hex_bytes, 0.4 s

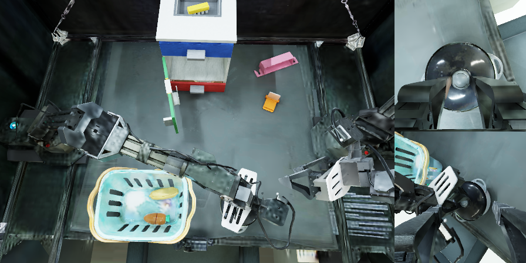R 207 534 85, -65 73 20, 73 55 40, 61. L 118 693 31, 28 95 -14, -39 -2 -92, 24. Camera 777, -1 94 34, 100 1 0

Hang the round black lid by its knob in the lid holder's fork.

8008008008008008000A97C97A862189192C7C8FFF
